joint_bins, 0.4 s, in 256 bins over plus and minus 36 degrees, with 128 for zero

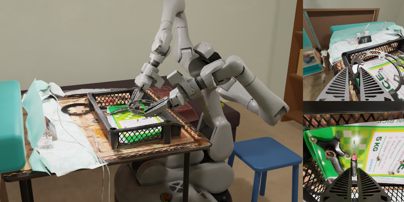R joints 106 -12 -134 -138 32 2 39, 389 -23 64, 50 -1 -87, 2 100 0, 17. L joints 118 68 -97 -130 -119 76 10, 421 323 163, 79 -32 -53, -38 -92 -1, 30. Camera 879 1625 720, -32 -88 -34, -94 34 0

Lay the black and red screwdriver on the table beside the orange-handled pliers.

130 126 128 131 128 132 131 17 128 128 128 128 128 128 128 0
